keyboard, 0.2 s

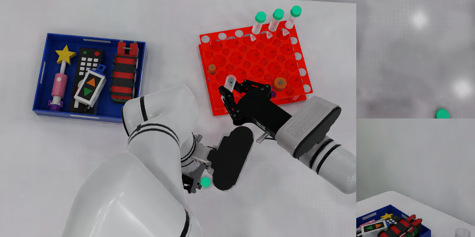R 92 773 273, -64 37 67, 74 4 68, 16. L 43 862 128, 22 97 -8, -44 3 -90, 34. Camera 932, 0 96 27, 100 0 0

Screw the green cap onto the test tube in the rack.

R> d7 r1 s1 k1 q1 l1 x16 L> d1 w1 x1
